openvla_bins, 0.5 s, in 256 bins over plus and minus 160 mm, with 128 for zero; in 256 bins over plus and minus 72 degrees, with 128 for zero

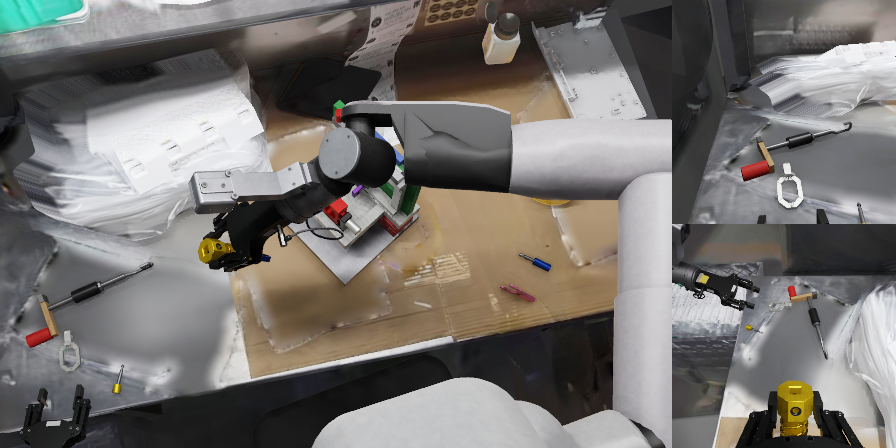R -161 35 918, -71 43 55, -25 -89 38, 32. L -420 264 1033, -6 -78 62, 100 -7 1, 49. Camera 1099, 0 -30 -95

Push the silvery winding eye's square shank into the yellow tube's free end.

128 128 128 128 128 128 0 128 117 136 128 127 126 179
